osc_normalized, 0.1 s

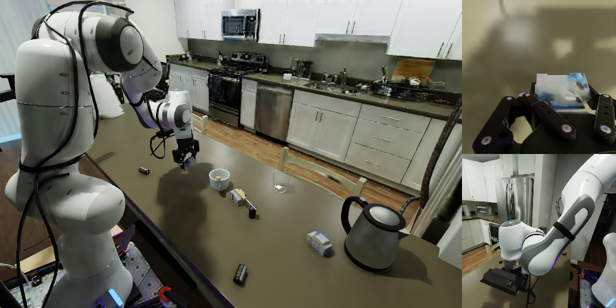R 477 265 71, 3 -3 -100, 99 17 2, 73. Camera -17 -497 628, 62 61 -49, 71 -71 2

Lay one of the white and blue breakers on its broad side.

[0.021, 0.024, -0.006, 0.162, -0.006, -0.121, 0.27]
